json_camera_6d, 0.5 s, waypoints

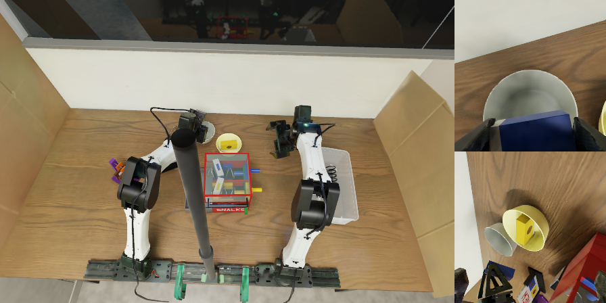R 174 -42 998, -45 5 89, 17 99 3, 91. L -122 -107 1111, 23 -36 91, 94 32 -11, 55. Camera 1008, 2 -54 -84
{"right": {"position": [0.174, -0.042, 0.998], "rotation": [0.875, -0.163, 0.457, 0.170, 0.985, 0.027], "gripper": 0.091}, "left": {"position": [-0.122, -0.107, 1.111], "rotation": [0.248, -0.879, -0.408, 0.942, 0.317, -0.109], "gripper": 0.055}}

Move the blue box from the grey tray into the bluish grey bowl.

{"right": {"position": [0.174, -0.042, 0.997], "rotation": [0.875, -0.162, 0.457, 0.170, 0.985, 0.026], "gripper": 0.092}, "left": {"position": [-0.110, -0.147, 1.159], "rotation": [0.310, -0.835, -0.455, 0.919, 0.385, -0.081], "gripper": 0.014}}
